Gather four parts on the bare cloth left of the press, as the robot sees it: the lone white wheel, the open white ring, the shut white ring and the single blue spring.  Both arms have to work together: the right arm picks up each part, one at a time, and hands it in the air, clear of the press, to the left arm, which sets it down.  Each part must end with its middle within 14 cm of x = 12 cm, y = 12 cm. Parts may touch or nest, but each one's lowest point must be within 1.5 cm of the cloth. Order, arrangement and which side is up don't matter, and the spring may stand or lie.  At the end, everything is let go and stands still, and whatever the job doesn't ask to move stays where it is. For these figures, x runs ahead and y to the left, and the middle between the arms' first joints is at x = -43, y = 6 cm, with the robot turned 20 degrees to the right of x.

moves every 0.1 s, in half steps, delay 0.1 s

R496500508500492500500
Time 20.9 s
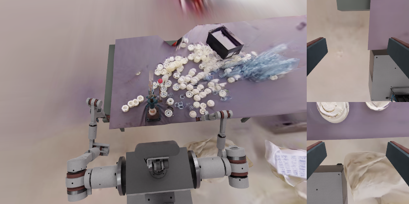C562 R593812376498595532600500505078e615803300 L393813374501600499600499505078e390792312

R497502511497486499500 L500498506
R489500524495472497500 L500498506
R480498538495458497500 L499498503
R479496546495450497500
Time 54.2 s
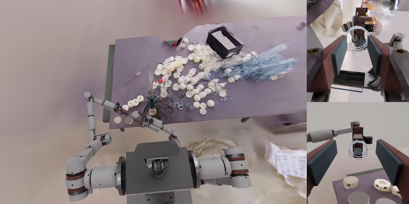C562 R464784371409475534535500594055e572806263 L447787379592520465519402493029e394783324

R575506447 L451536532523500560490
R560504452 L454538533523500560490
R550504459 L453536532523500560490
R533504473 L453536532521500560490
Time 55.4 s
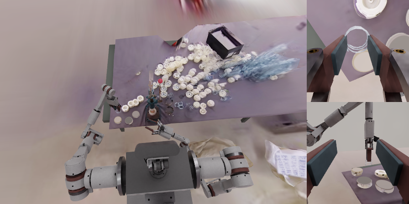C562 R482785358409475534535500594055e585806248 L418812399504600499594496465029e381772331

L499550498
L497534499
L499520498
L499508498
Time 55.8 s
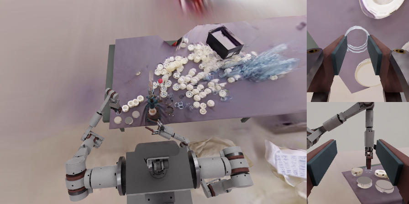C562 R482785358409475534535500594055e585806248 L418822400501600500594499465029e381776329

hold
Le508504499
Le508504499
hold
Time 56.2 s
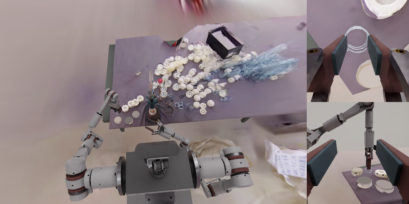C562 R482785358409475534535500594055e585806248 L417822400500600501594500465029e381776328

hold
L500500500500500500527
L500500500500500500527
L500488500500500500524
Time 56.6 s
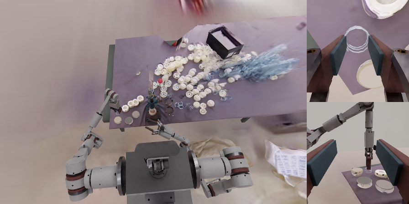C562 R482785358409475534535500594055e585806248 L417822400500600500594500465040e381776328

L500476500500500500507
L501450502
L501428502
L501422504
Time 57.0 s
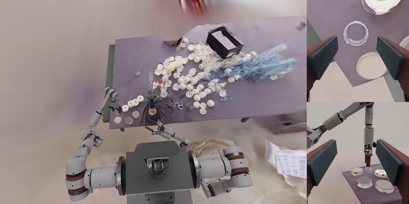C562 R482785358409475534535500594055e585806248 L417816398500600499594500465055e381774330

L501422504
L501444504
L501466504
L501484502
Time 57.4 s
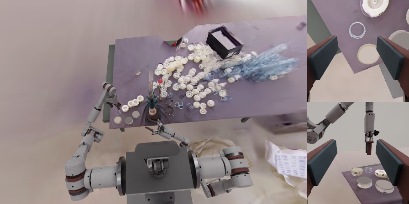C562 R482785358409475534535500594055e585806248 L417802399500600500594500465055e382768335

L501496502
hold
hold
hold
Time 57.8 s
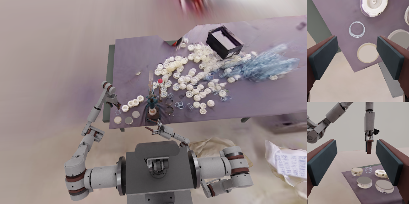C562 R482785358409475534535500594055e585806248 L417801399500600500594500465055e383768336

hold
hold
hold
hold
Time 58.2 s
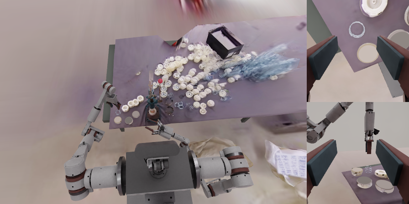C562 R482785358409475534535500594055e585806248 L417801399500600500594500465055e383768336

hold
hold
hold
hold
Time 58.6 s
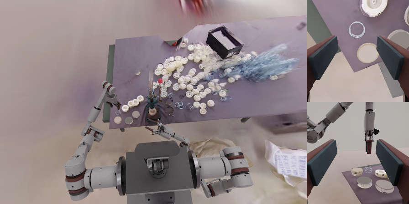C562 R482785358409475534535500594055e585806248 L417801399500600500594500465055e383768336

done
